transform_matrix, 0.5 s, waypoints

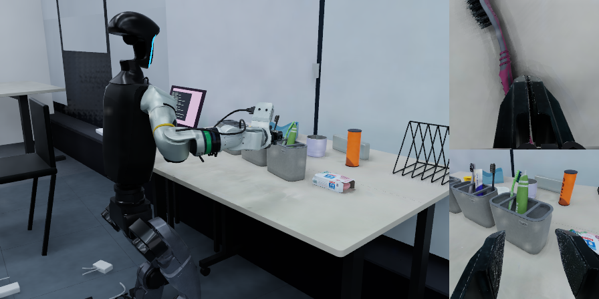R 276 -286 174, 88 46 -15, 46 -89 -2, 45. L 267 411 12, 36 34 -87, 66 -75 -2, 0. Camera -510 -1138 450, 56 78 -27, 81 -59 -1
right matrix: 0.141 0.458 0.878 0.276 0.053 -0.889 0.456 -0.286 0.989 -0.018 -0.150 0.174; gripper: 0.045
left matrix: 0.664 0.658 0.356 0.267 0.566 -0.753 0.336 0.411 0.488 -0.022 -0.872 0.012; gripper: 0.000

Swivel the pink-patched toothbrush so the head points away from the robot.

right matrix: 0.141 0.459 0.877 0.276 0.054 -0.888 0.456 -0.286 0.989 -0.017 -0.150 0.174
left matrix: 0.660 0.656 0.366 0.229 0.571 -0.755 0.323 0.426 0.488 -0.004 -0.873 0.013
